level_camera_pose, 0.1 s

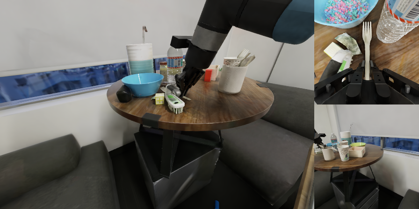R 87 148 370, -24 93 29, 77 0 64, 10. Camera 178, -2 47 88, 100 5 0
R522537342476593529577500564010

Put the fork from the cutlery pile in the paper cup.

R526527337476593529577500564000
